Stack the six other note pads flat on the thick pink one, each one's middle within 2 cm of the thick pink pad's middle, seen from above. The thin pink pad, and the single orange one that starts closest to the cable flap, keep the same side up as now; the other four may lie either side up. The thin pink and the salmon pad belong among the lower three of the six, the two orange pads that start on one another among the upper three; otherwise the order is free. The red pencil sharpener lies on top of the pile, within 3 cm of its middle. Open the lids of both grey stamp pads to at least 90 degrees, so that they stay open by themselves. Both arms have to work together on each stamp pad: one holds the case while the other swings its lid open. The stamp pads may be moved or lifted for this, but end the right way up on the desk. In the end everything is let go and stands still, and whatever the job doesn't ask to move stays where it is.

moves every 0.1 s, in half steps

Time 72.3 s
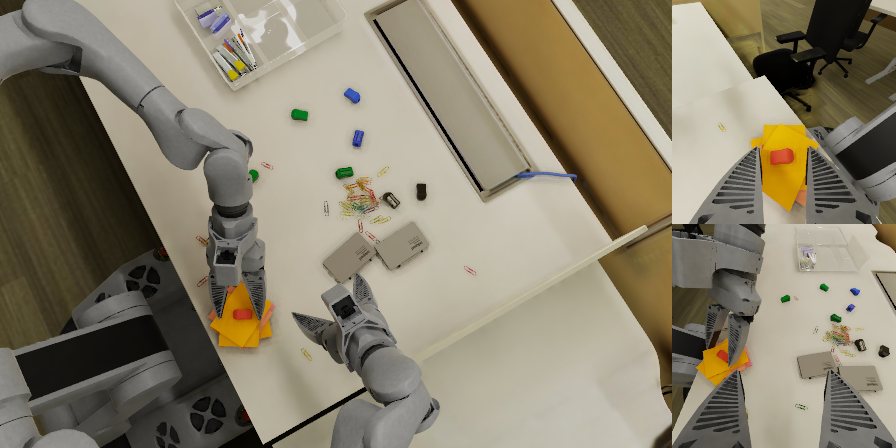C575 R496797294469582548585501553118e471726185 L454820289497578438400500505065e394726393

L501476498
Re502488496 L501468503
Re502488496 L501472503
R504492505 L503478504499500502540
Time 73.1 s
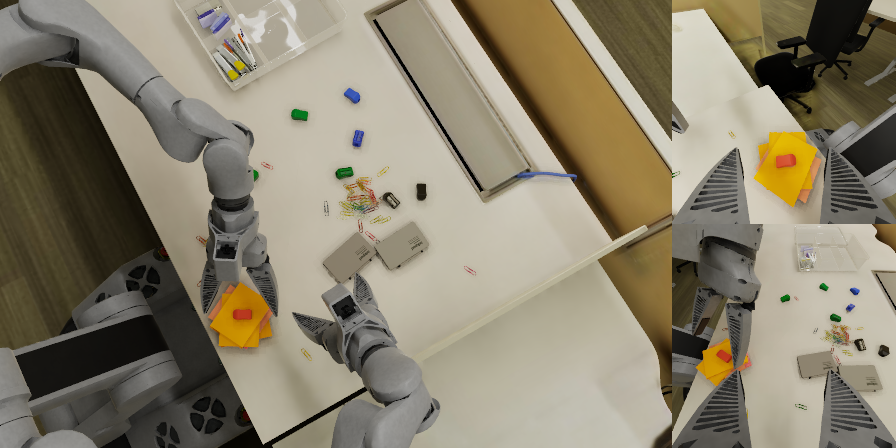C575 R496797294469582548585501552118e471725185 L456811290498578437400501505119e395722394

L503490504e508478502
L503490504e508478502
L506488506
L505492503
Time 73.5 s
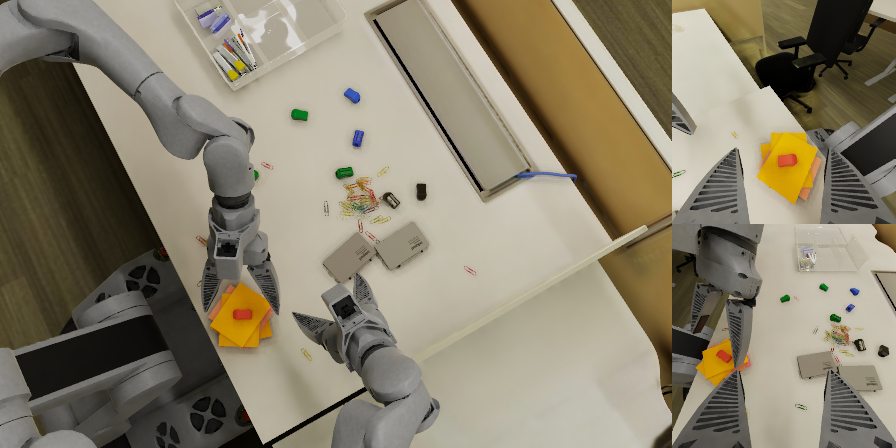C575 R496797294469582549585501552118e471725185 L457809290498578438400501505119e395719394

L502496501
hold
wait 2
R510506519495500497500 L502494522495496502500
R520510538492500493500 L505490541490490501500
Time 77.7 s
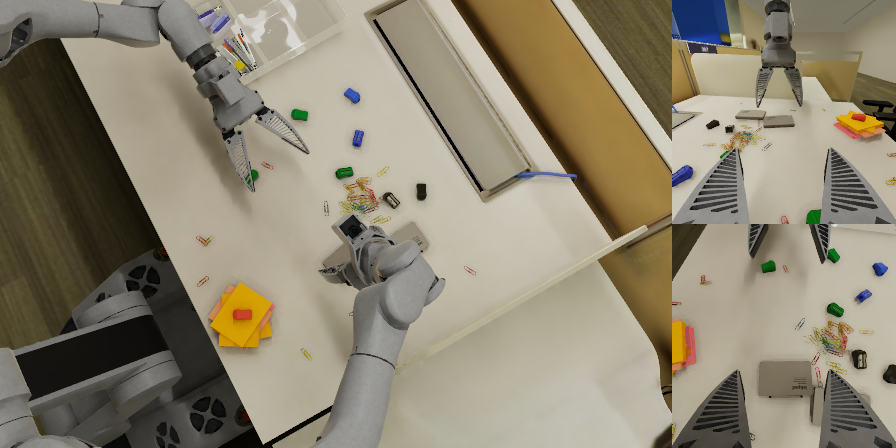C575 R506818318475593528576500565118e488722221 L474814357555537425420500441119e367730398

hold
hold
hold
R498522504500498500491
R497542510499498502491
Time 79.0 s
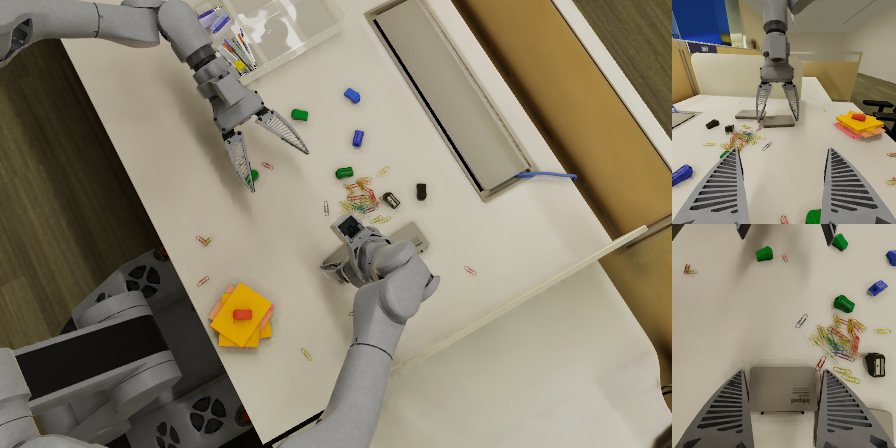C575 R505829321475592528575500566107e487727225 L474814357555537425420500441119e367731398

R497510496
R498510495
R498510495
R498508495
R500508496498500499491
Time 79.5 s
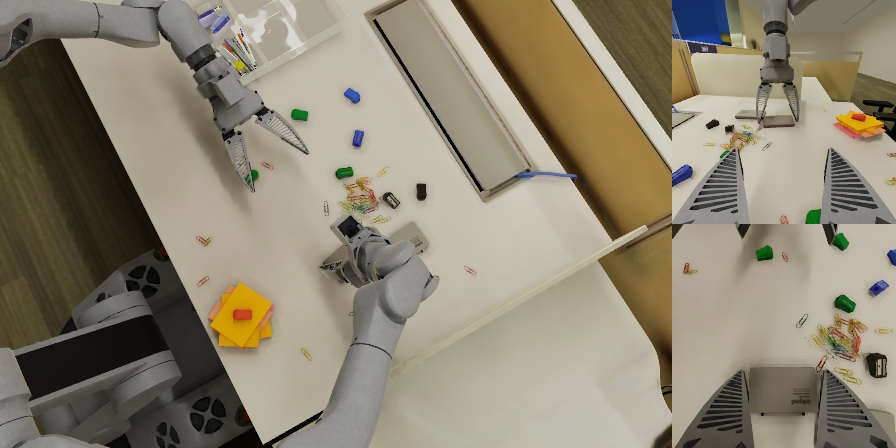C575 R505830321475592528575500566104e487727225 L474814357555537425420500441119e367731398

R500506496498500499491
R498508495498500499483e502492501
R498506495500500500483e504490502
R500498500500500500483
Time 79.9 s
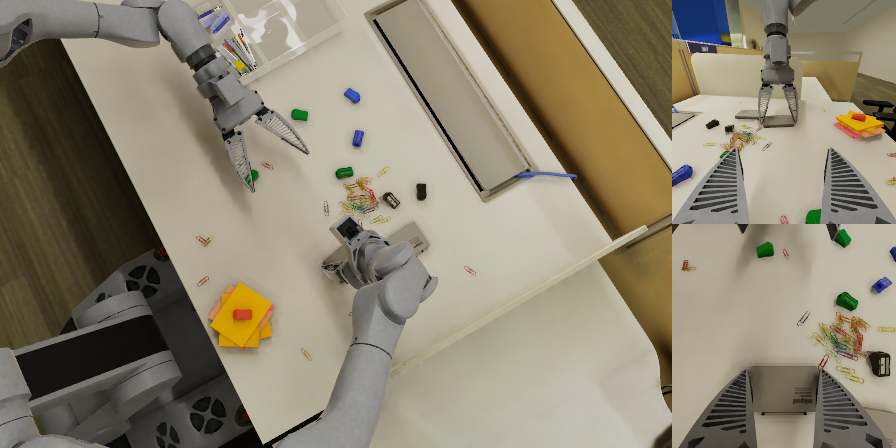C575 R505831321475593528575500566095e487726225 L474814357555537425420500441119e367731398

R500498500500500500491
R500500500500500500491
R500500500500500500491
R500494500
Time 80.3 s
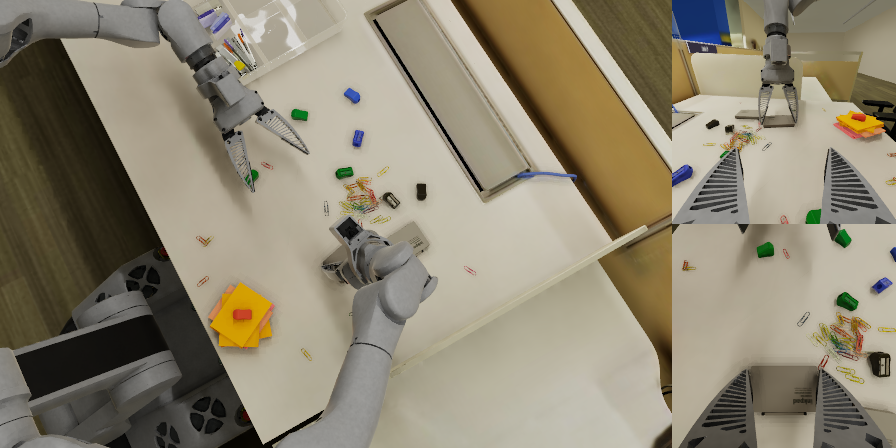C575 R505831321475593528575500566095e487726225 L474814357555537425420500441119e367731398

R500490500
R499468502
R498450504
R487436520500502500490
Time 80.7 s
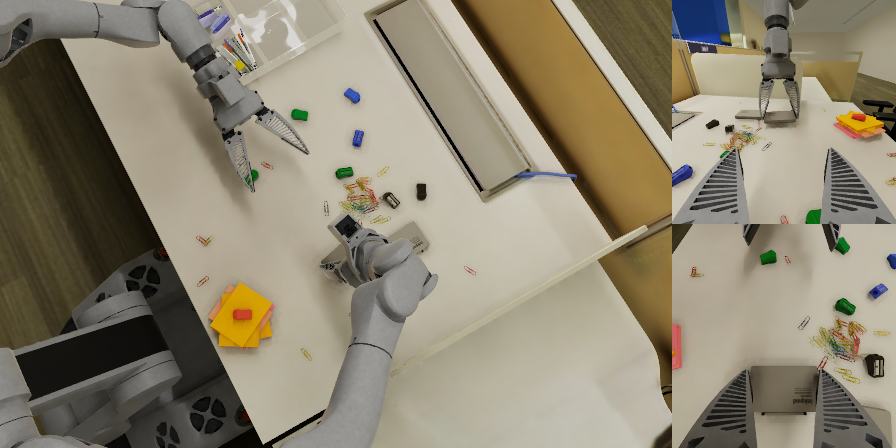C575 R503825321475593527575501566095e488723225 L474814357555537425420500441119e367731398

R476428537500504500490
R464448551502504501490
R455472558503504499490
R450486559501504498490
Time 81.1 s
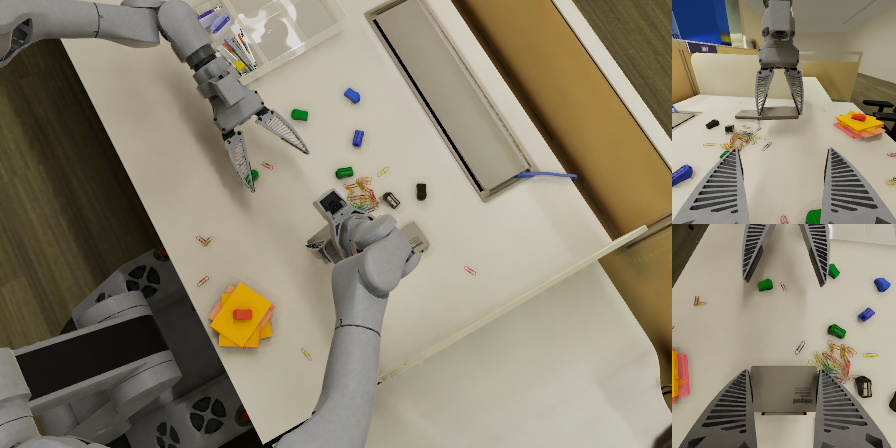C575 R496818330476593529577501563095e489720228 L474814357555537425420500441119e367731398

R447486560500504500490
R452486556500504500490
R458490548502504501490
R464492537
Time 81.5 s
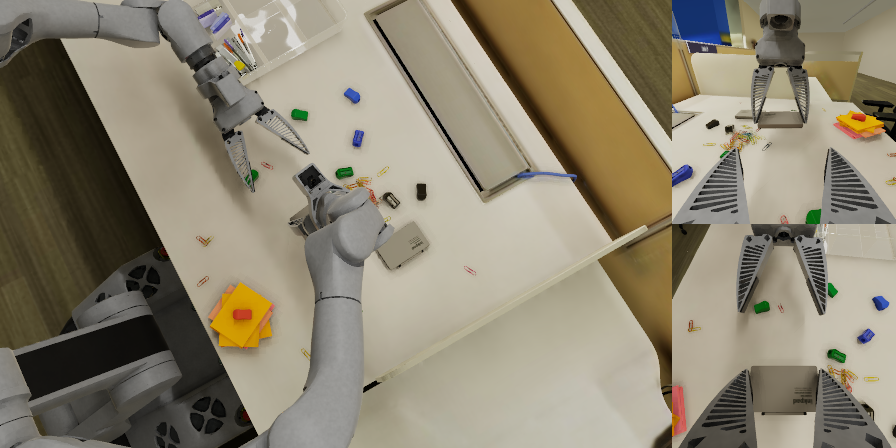C575 R489816339477593529579500561095e489720235 L474814357555537425420500441119e367731398

R475496521
R479496518500502500490e496514516
R480496521e495514518
R479500518
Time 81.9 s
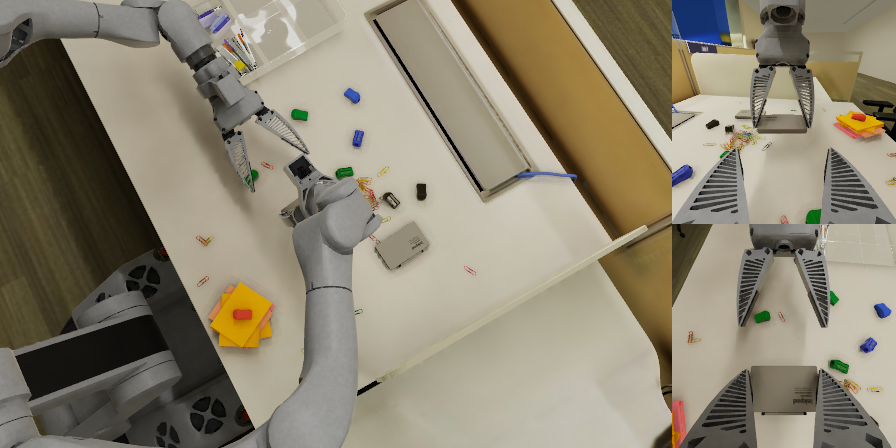C575 R485815343477593530580501560095e488722238 L474814357555537425420500441119e367731398

R484498517
R487496516
R488496514
R489496512501502503490
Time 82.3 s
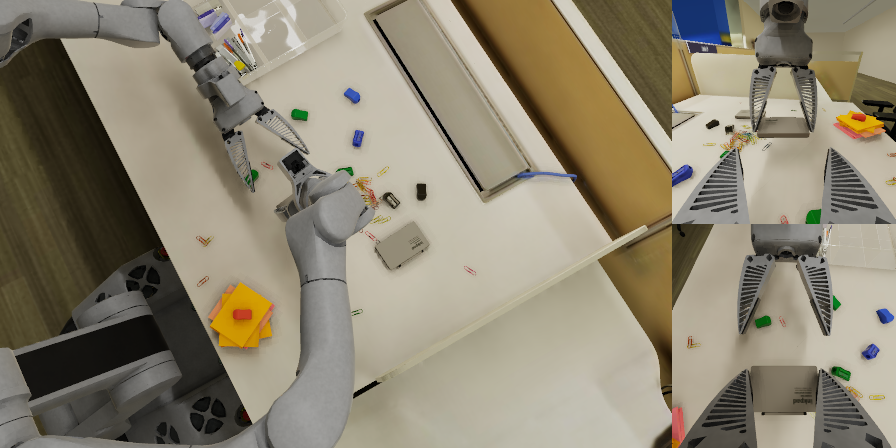C575 R483815345477593529580500560095e488722240 L474814357555537425420500441119e367731398

R491496513
R492498511
R493498510
R497498505
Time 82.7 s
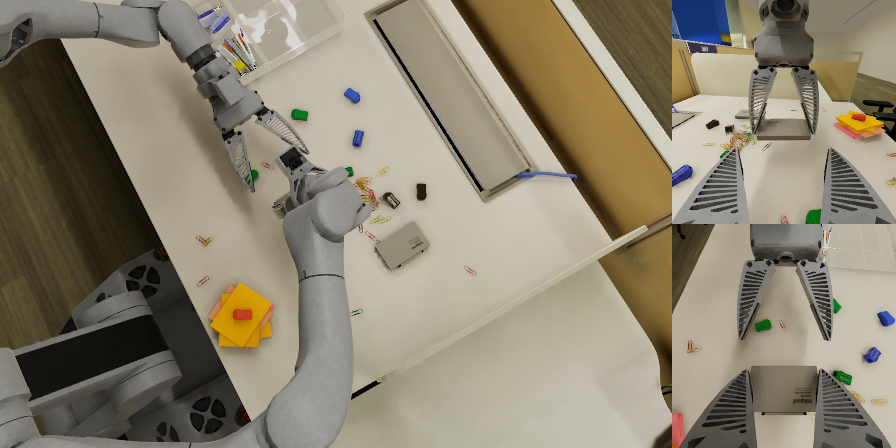C575 R482815346477593529580501560095e488722241 L474814357555537425420500441119e367731398

R498496504
R498496504
R498496504
R498496504
hold
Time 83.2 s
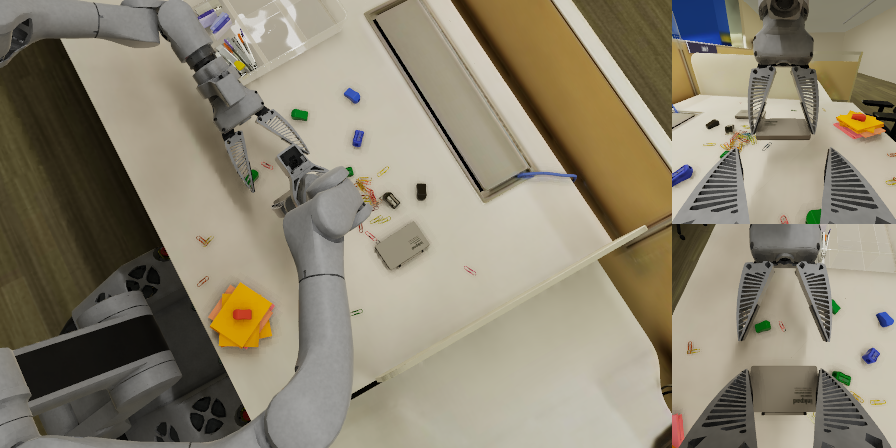C575 R481814347477593530580501560095e487722242 L474814357555537425420500441119e367731398

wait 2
L510508485502500501491
L519516474502500501491
L515516472
L514510478
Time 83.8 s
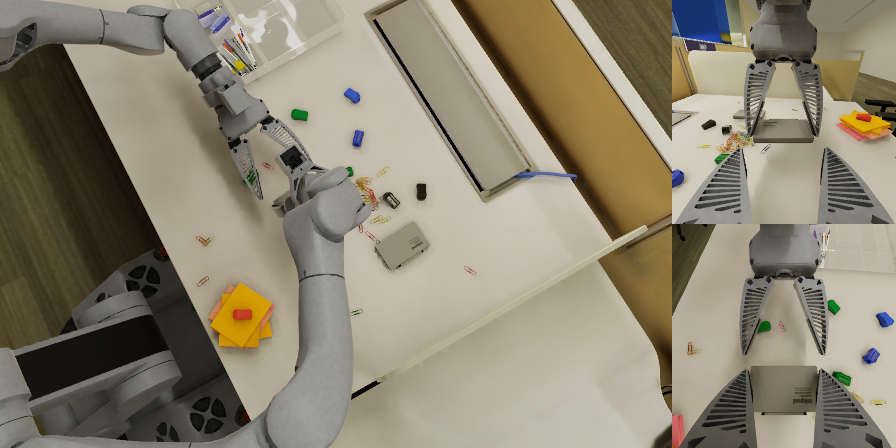C575 R481814347477593530580501560095e487722242 L476816353555538426420500440109e369732397

L512510482
L511510483
L510508485
L508506489
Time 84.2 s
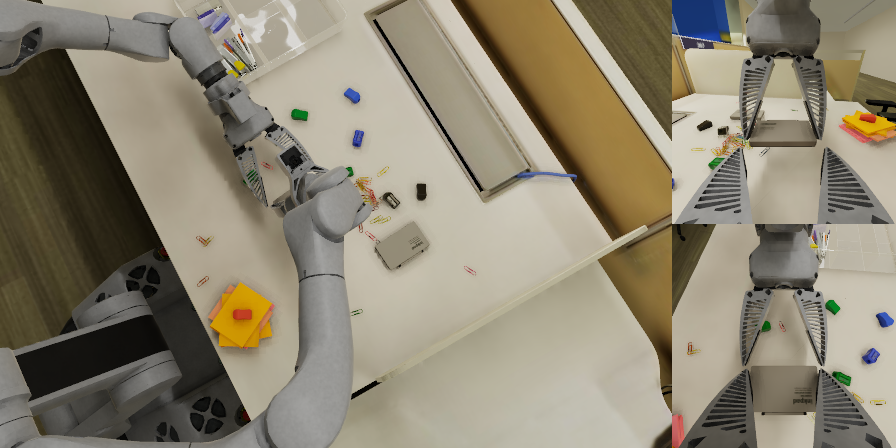C575 R481814347477593530580501560095e487722242 L478818350555537426420500440109e370733397

L507506492
L506506494
L507506492
L505504496
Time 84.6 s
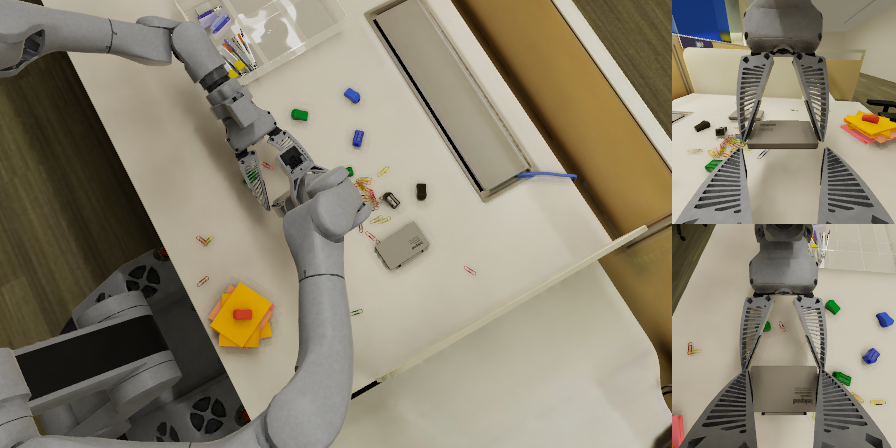C575 R481814347477593530580501560095e487722242 L479819349555537426420500440109e371734396

L504502497
L504502497
L504502497
hold
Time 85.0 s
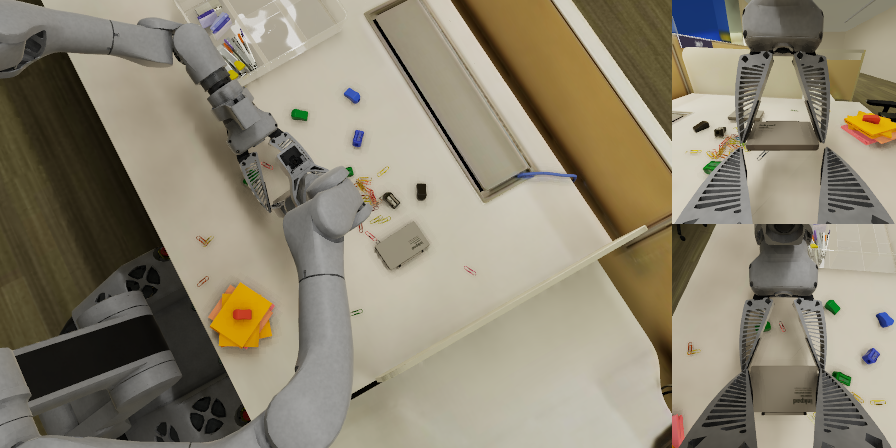C575 R481814347477593530580501560095e487722242 L480819348555537426420500440109e371734396

hold
hold
L502502501500500500475
L500500500500500500475
L500500500500500500489
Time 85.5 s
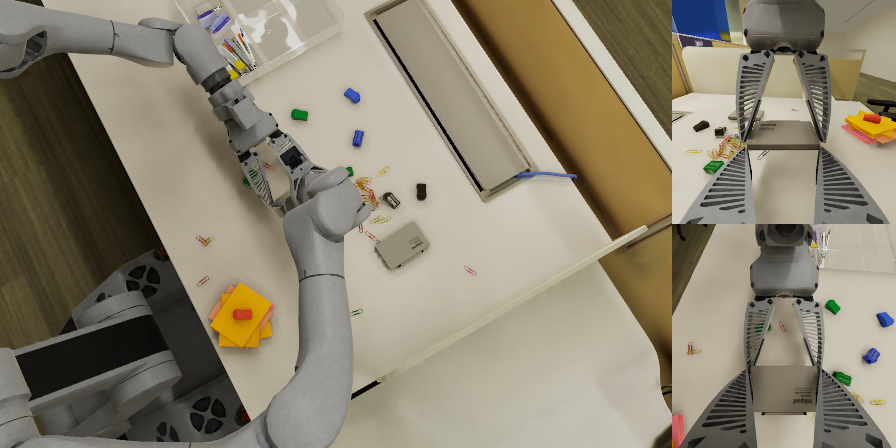C575 R481814347477593530580501560095e487722242 L480819348555538426420500440096e372735396

L499500502500500500490
L499500502500500500490
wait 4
L500500500500500500516
L500500500500500500516
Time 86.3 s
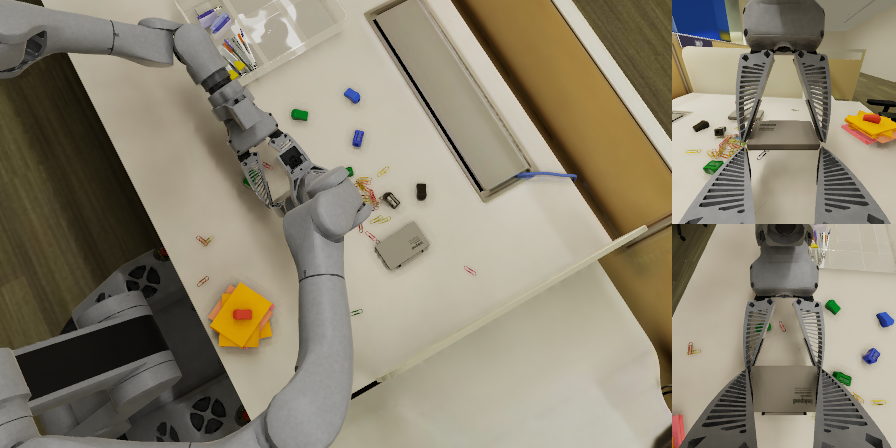C575 R481814347477593530580501560095e487722242 L480819348555538426420500440103e372734396

L500500500500500500512
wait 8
L500498500
hold
hold
hold
hold
hold
L500498500500500500475
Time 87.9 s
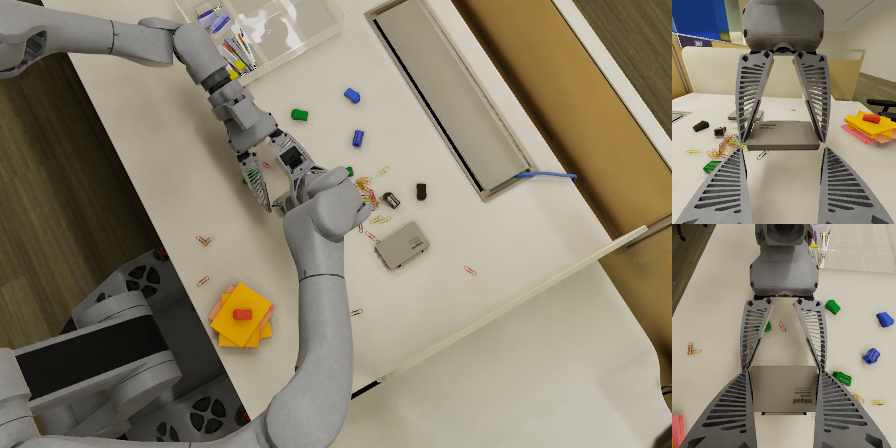C575 R481814347477593530580501560095e487722242 L480819348555538426420500440103e371734396

L500498500500500500475
L500500500500500500489
L500500500500500500490
L500500500500500500490
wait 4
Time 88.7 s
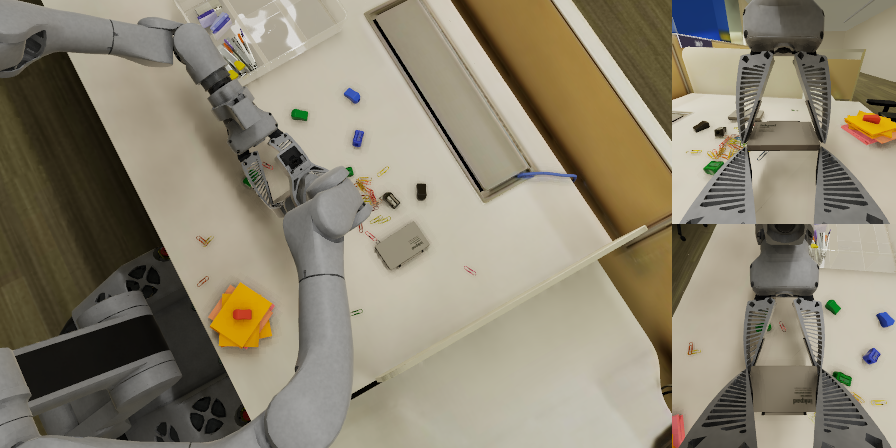C575 R481814347477593530580501560095e487722242 L480819348555538426420500440095e371734396

L500500500500500500516
L500500500500500500516
L500500500500500500512
hold
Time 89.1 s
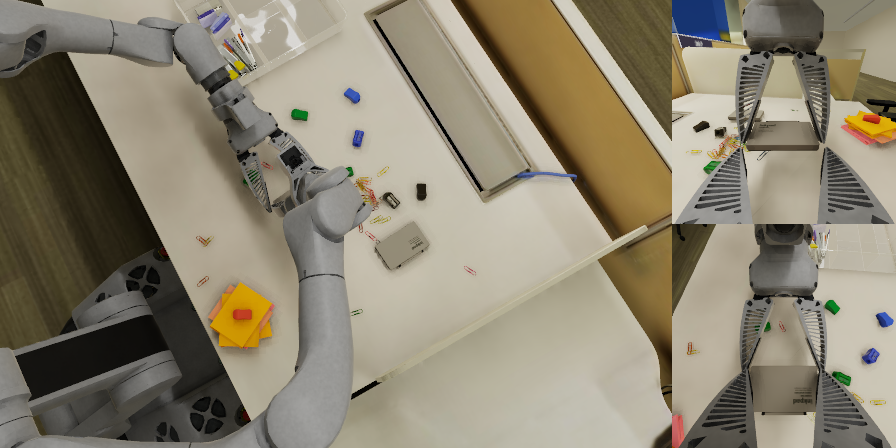C575 R481814347477593530580501560095e487722242 L480819348555538426420500440109e371734396

hold
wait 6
L500500500500500500475
L500500500500500500475
L500500500500500500489
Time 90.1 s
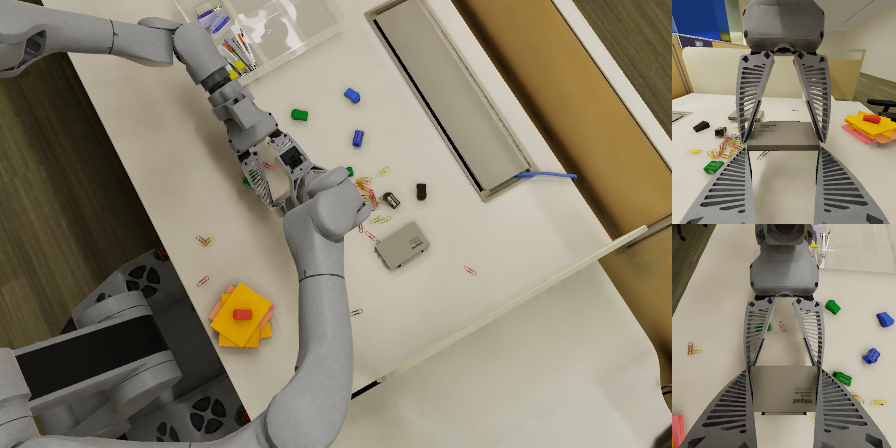C575 R481814347477593530580501560095e487722242 L480819348555538426420500440095e371734396

L500500500500500500490
L500500500500500500490
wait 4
L500500500500500500516
L500500500500500500516
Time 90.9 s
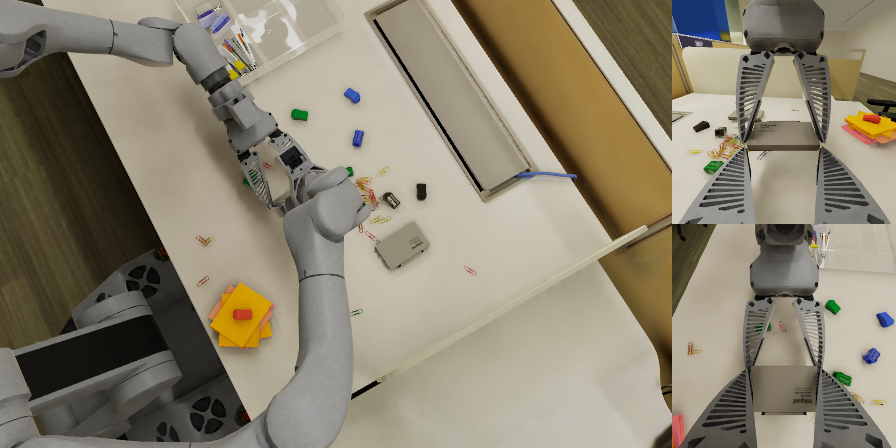C575 R481814347477593530580501560095e487722242 L480819348555538426420500440103e371734396

L500500500500500500512
hold
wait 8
L500498500
hold
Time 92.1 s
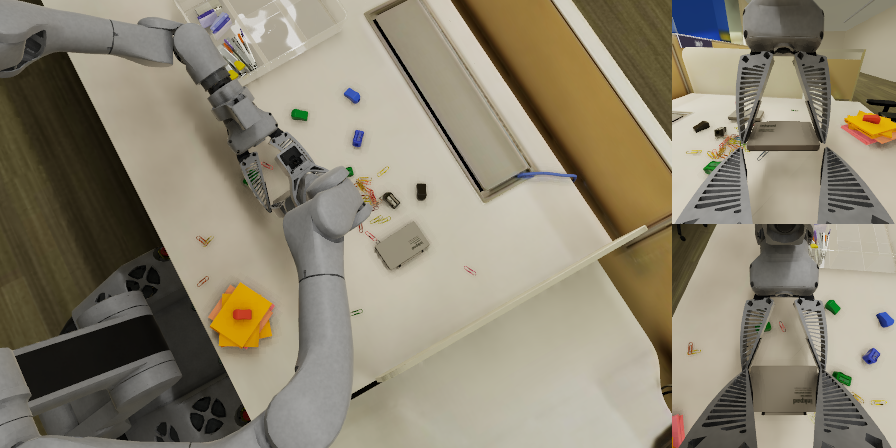C575 R481814347477593530580501560095e487722242 L480819348555538426420500440109e371734396

hold
hold
hold
L500498500500500500475
L500498500500500500475
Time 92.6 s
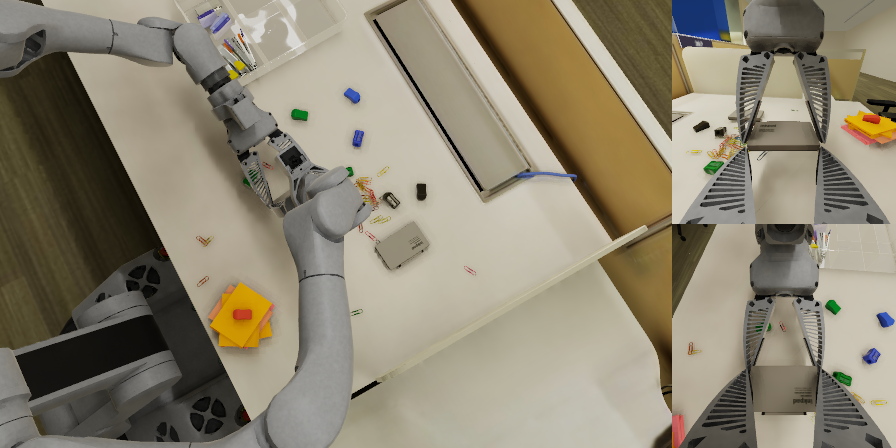C575 R481814347477593530580501560095e487722242 L480819348555538426420500440096e371734396

L500500500500500500489
L500500500500500500490
L500500500500500500490
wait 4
L500500500500500500516
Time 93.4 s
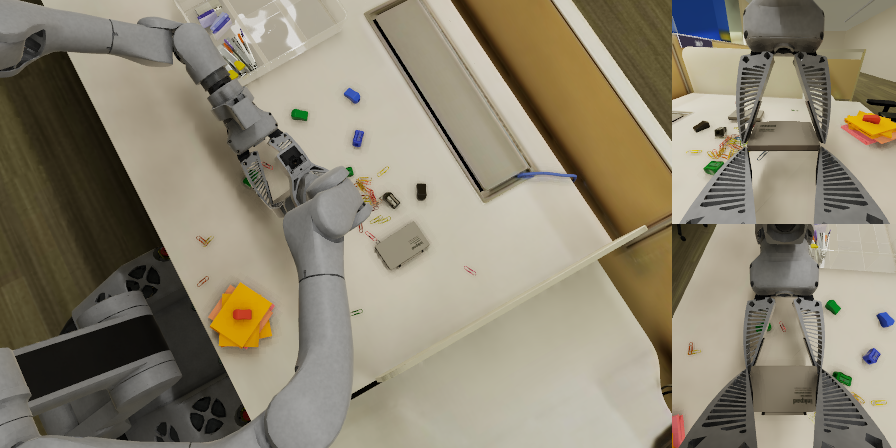C575 R481814347477593530580501560095e487722242 L480819348555538426420500440097e371734396

L500500500500500500516
L500500500500500500512
hold
hold
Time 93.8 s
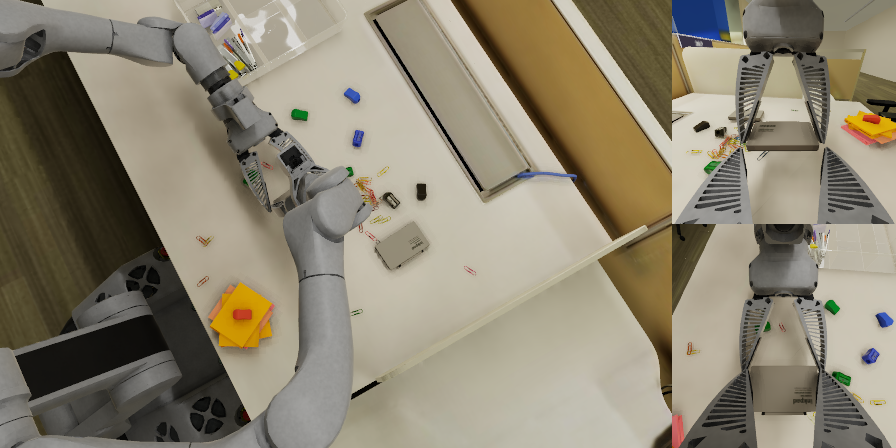C575 R481814347477593530580501560095e487722242 L480819348555538426420500440109e371734396

hold
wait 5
L500500500500500500475
L500500500500500500475
L498500499500500500488
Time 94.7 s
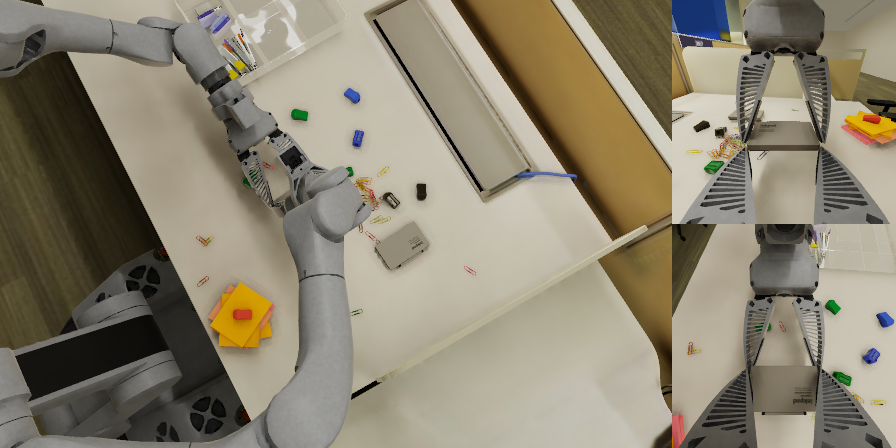C575 R481814347477593530580501560095e487722242 L480819348555538426420500440095e371734396

L500500500500500500490
L500500500500500500490
L501500498500500500490
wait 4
L500500500500500500516
L500500500500500500516
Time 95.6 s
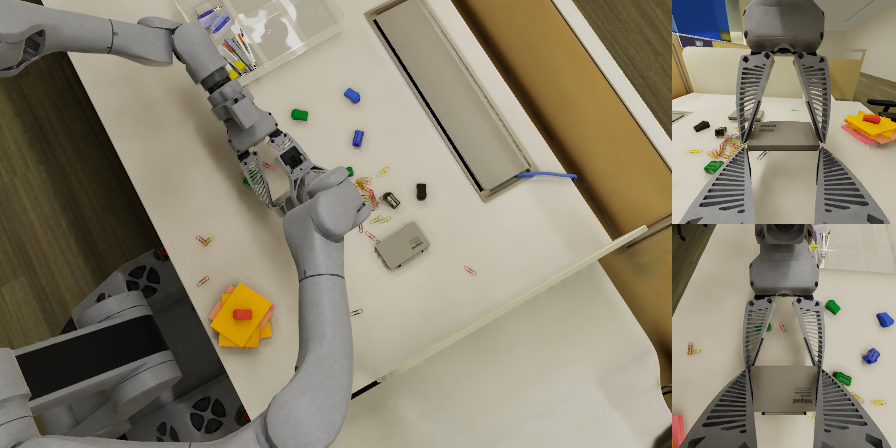C575 R481814347477593530580501560095e487722242 L480819348555538426420500440103e371734396

L500500500500500500513
hold
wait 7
L500498500
hold
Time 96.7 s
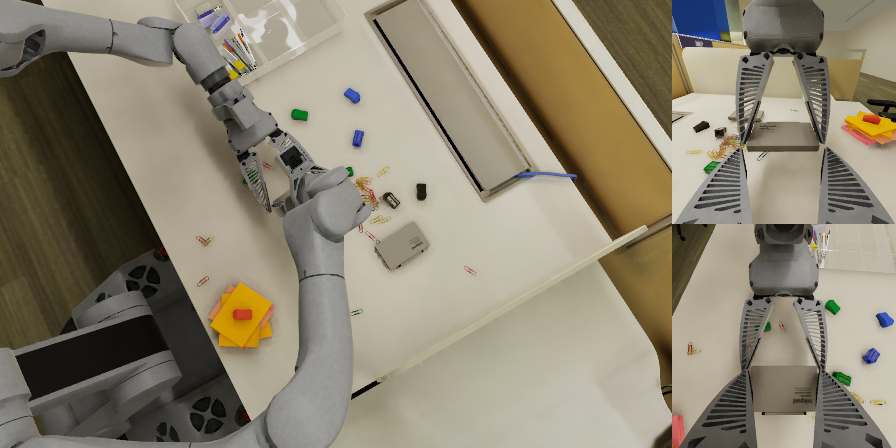C575 R481814347477593530580501560095e487722242 L480819348555538426420500440110e371734396

hold
hold
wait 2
L500498500500500500475
L500498500500500500475
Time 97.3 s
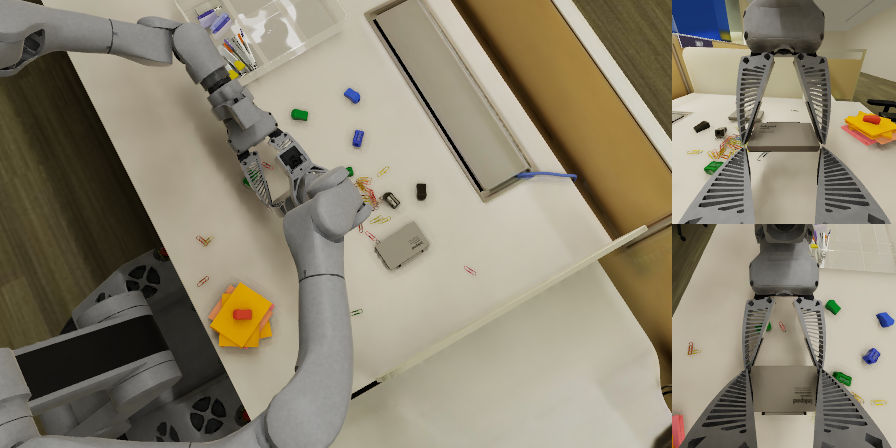C575 R481814347477593530580501560095e487722241 L480819348555538426420500440099e371734396

L500498500500500500486
L500498500500500500486
L500500500500500500486
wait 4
R500498500505502503490
R500496500511502506490
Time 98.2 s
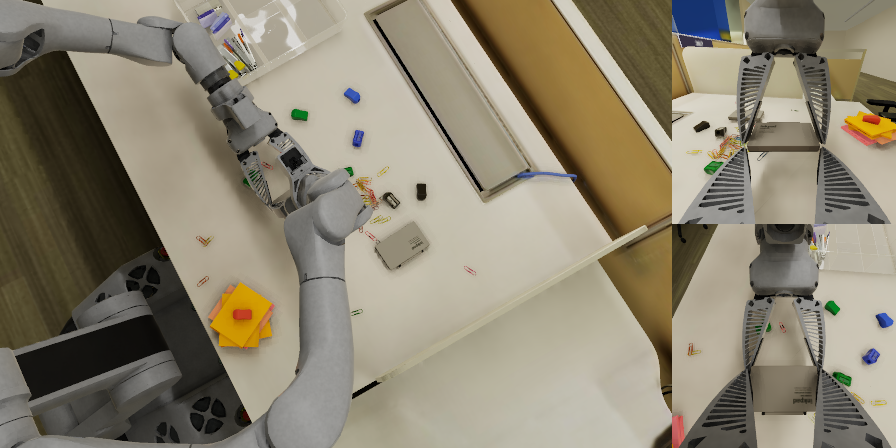C575 R481814347476592532580501559094e487723239 L480819348555538426420500440099e371734396

R500492500518500512490
R500488500525500518490
R501488498525500520490
R500488496525500520490
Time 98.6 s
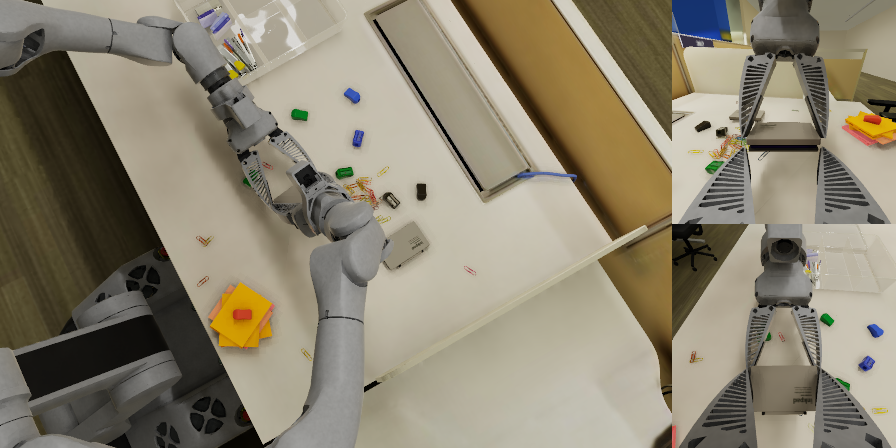C575 R482812347466582545580500559094e487728229 L480819349556538426420500440099e371734396

R500488496525500520490
R500488496525500520490
R500490496525500520490
R500490496525500520490
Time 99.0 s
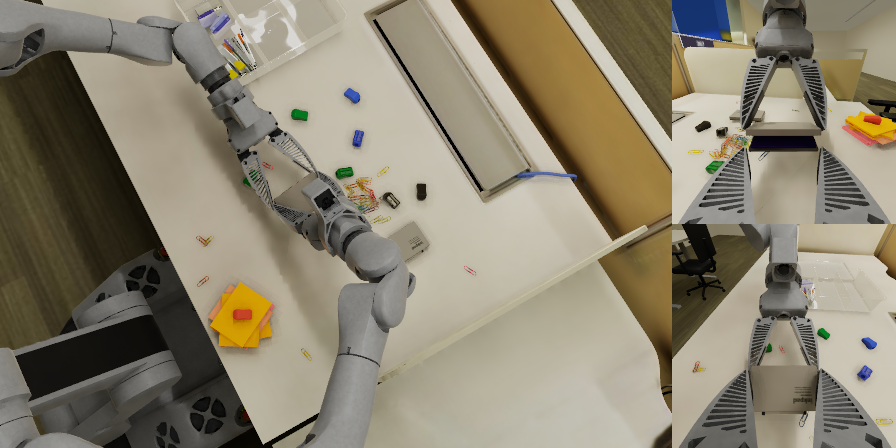C575 R482810346456568559580501560094e484734221 L480819349556538426420500440099e371734396

R501490494525500520490
R501490494525500520490
R501492494521502516490
R500494496517502511490
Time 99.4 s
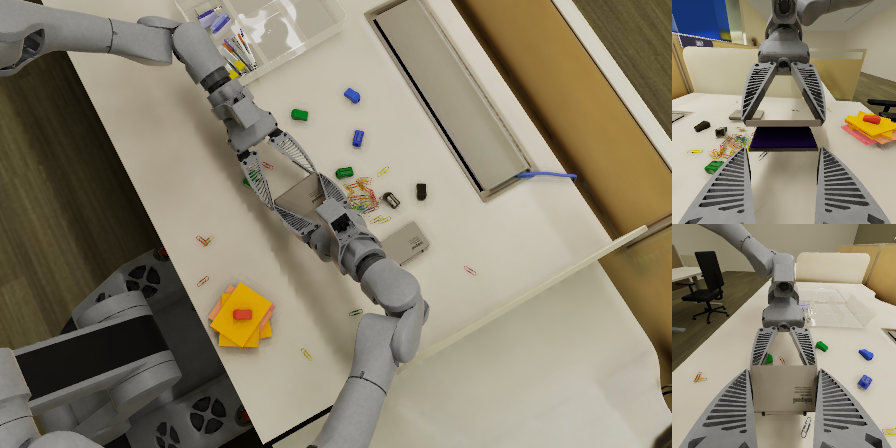C575 R482808345449553568580501560094e480741219 L480819348555538426420500440099e371734396

R499496497508500507490
hold
Re495510502
Re495510502
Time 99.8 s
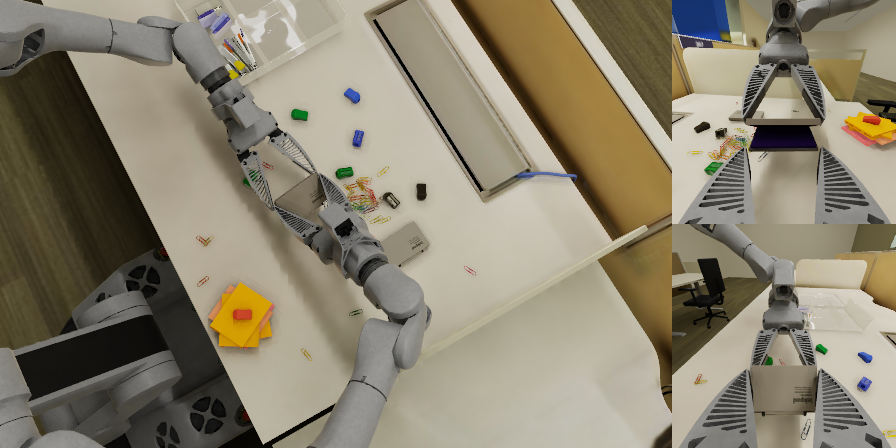C575 R483807345448550569580501560094e479743219 L480818348555538426420500440098e371734396

hold
hold
hold
R499500502502500501527
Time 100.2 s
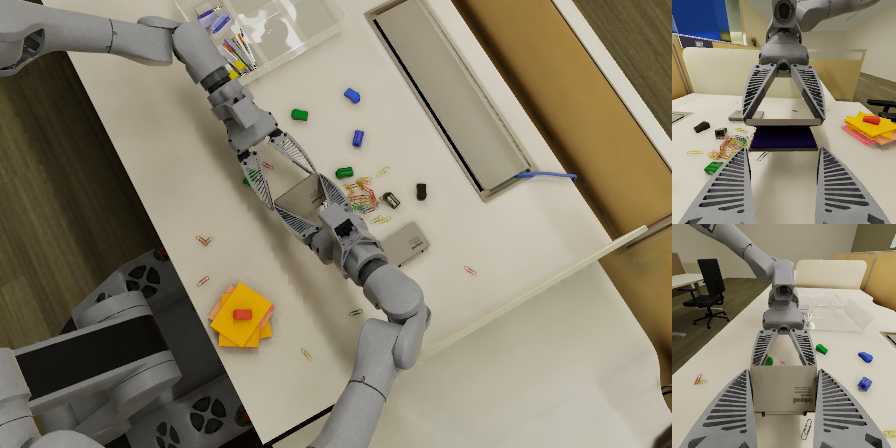C575 R483807345448550569580501560097e479743219 L480818348555538426420500440098e371734396

R499498502502500501527
R500496500500500500519
R501496498
R500500500490500493500
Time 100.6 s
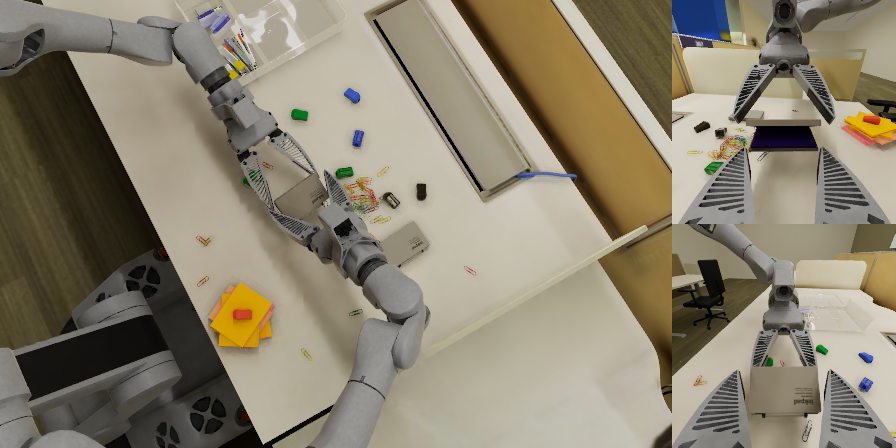C575 R482808345448551569580501559118e479742219 L480818348555538426420500440098e371734396

R498502504481500485500
R498502508473500479500
R498502508470500475500
R497500510469498474500
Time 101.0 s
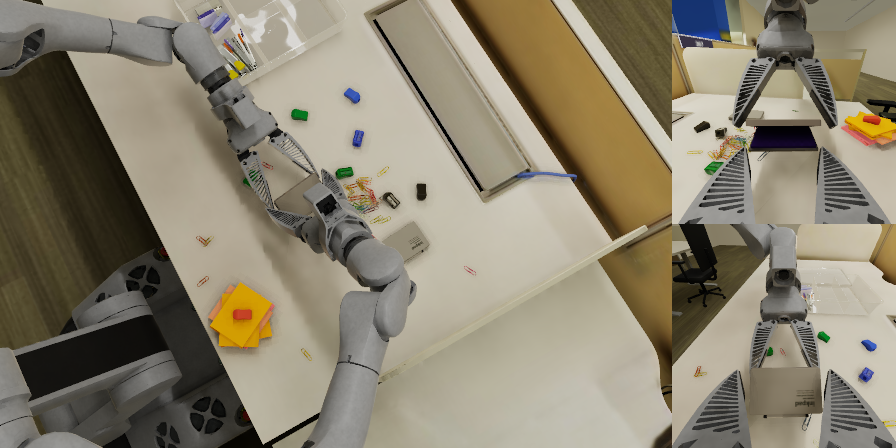C575 R481809346457569558581502559118e483735221 L480819348555538426420500440098e371734396

R496500512467498473500
R497500514467498473500
R495500513469498474500
R495502513480498482500
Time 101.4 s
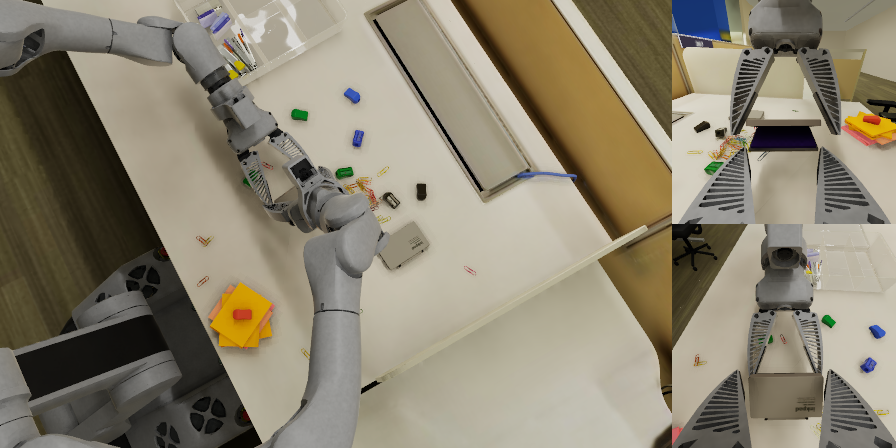C575 R480810348468586541581502559118e487727233 L480819348555538426420500440098e371734396

R496504512490500490500
R502506505496500495500
R506502501
R507502499499500497494
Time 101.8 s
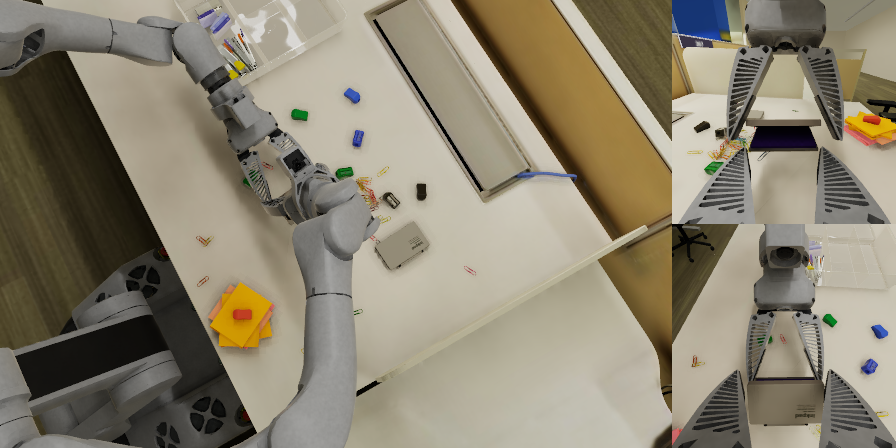C575 R479811349471588538581502559117e487726237 L480819348555538426420500440098e371734396

R505502498499500497494
R505502498499500497488
R501500498499500497488
R500500500500500500488
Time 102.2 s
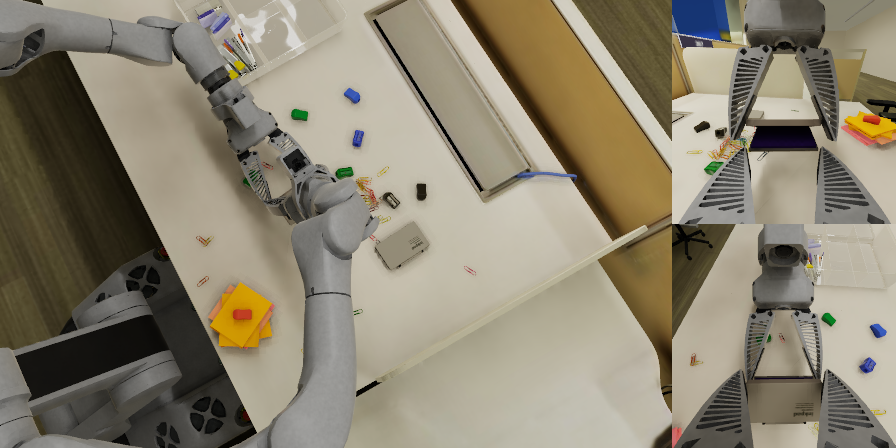C575 R480811349472588538581501559110e487726237 L480819348555538426420500440098e371734396

R500500500500500500488
R500500500500500500494
R500500500500500500494
R502494496500500500494
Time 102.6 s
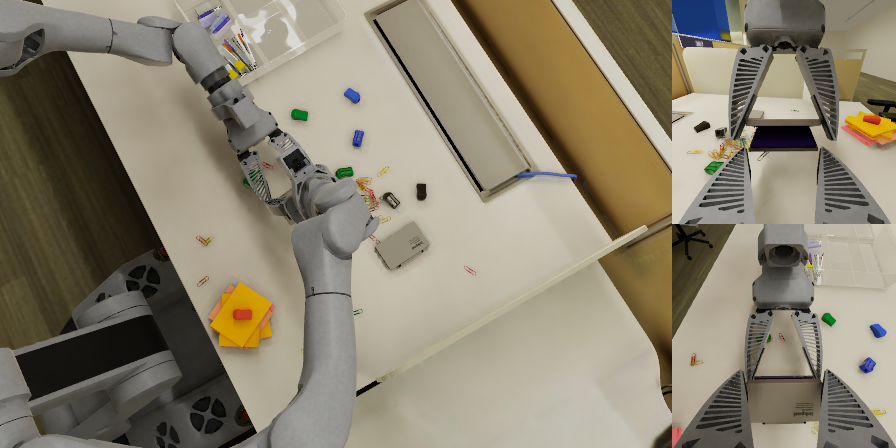C575 R480811349472588538581501559109e487726237 L480819348555538426420500440098e371734396

R505488491500500500504
R510480485
R515476481
R518476475
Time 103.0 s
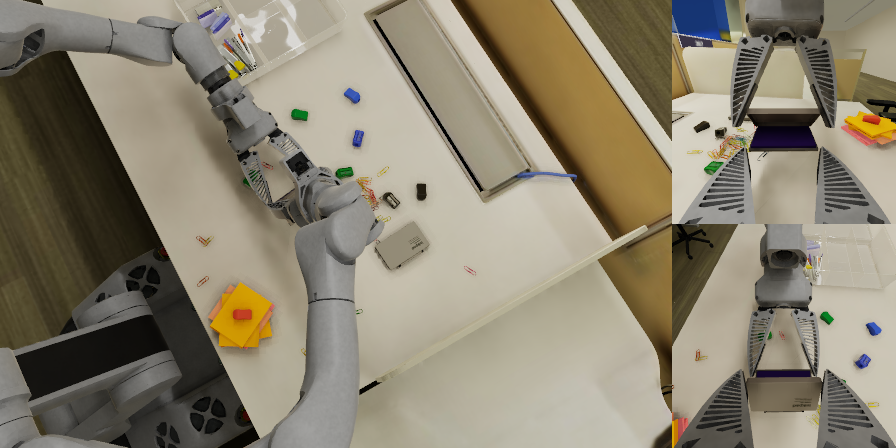C575 R482808346472588537581501559109e488724234 L480819348555538426420500440098e371734396

R518478475
R519480474e502500476
R520484475e500502475
R519492474
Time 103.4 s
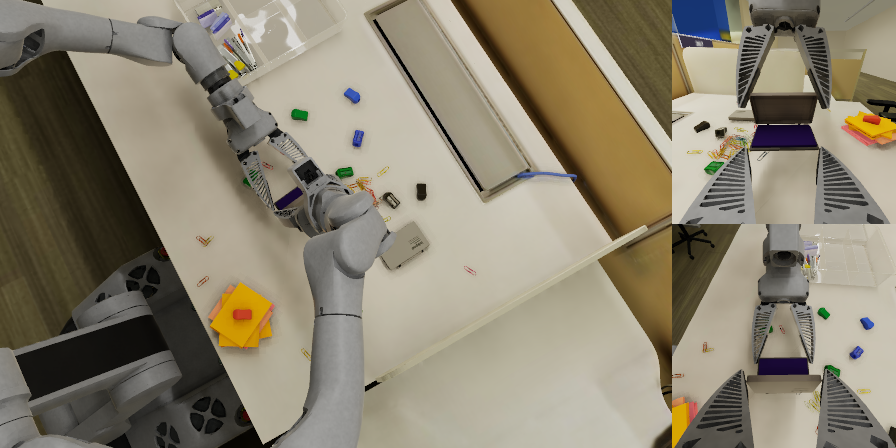C575 R485804341472588537581501559108e488723230 L480819348555538426420500440096e371734396

R520496472500500500504 L500498500500500500489
R521498470 L500498500500500500489
R519500474 L500500500500500500489
R514502483 L499500502500500500491
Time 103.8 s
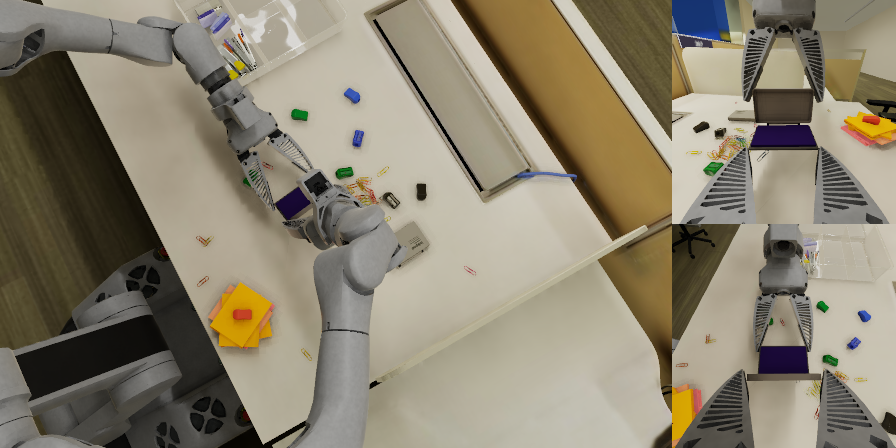C575 R489804337472588537581501559106e488722226 L480818348555538426420500440094e371734396

R510504485500500500504 L499500502500500500491
R510506485 L499500502500500500491
R510506485
R508506489
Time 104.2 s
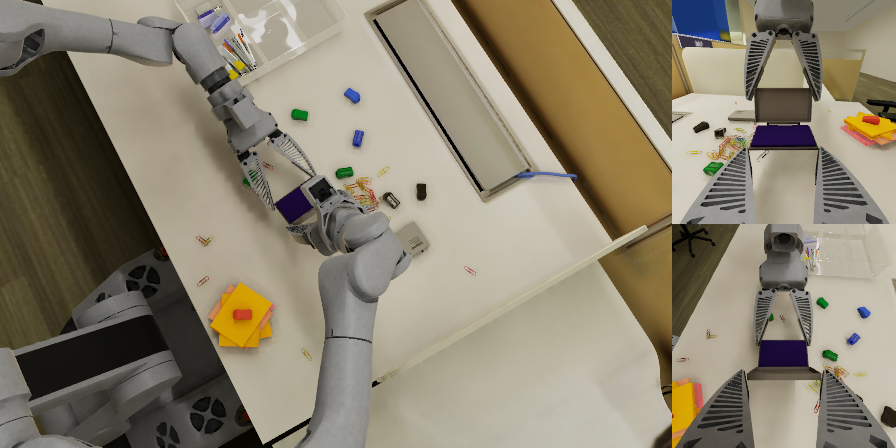C575 R490805334472588537580501559106e488722224 L480818348555538426420500440094e371734396

R507504490
R507506490
R507508490
R508508489
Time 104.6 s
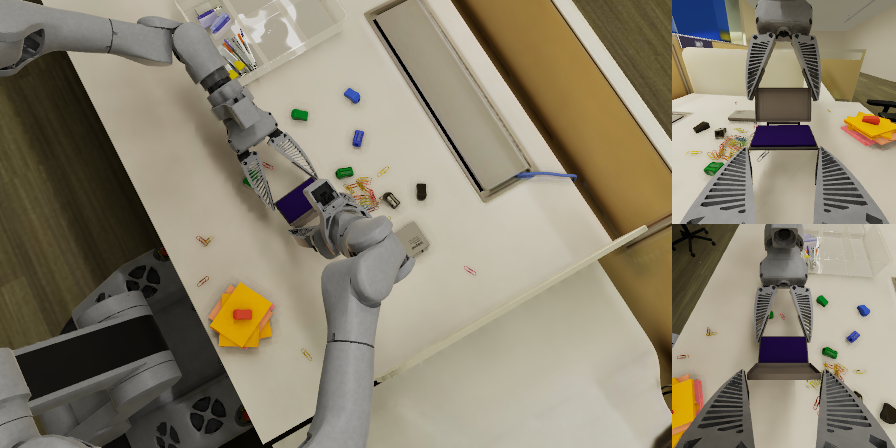C575 R492805333472588537580500560105e488722223 L480818348555538426420500440094e371734396

R507508492
R503506495
R502504496500502500504
R502504496
